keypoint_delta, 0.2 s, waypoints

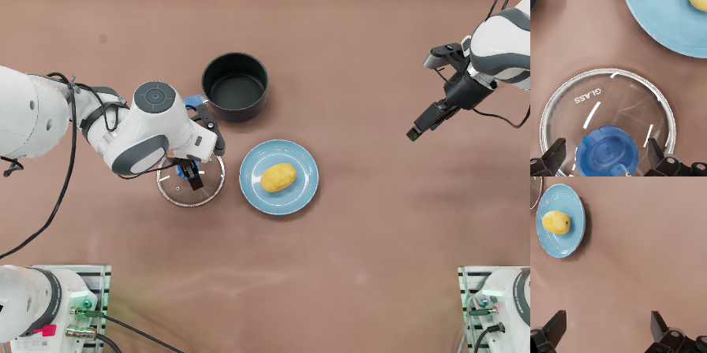R 332 865 391, -41 86 -29, 70 50 50, 86. L -196 1005 357, 0 100 -2, 45 -2 -89, 85. Camera 1049, -1 95 32, 100 1 0

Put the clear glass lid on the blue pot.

R501500501497497495502503500 L501501498501502500494499507
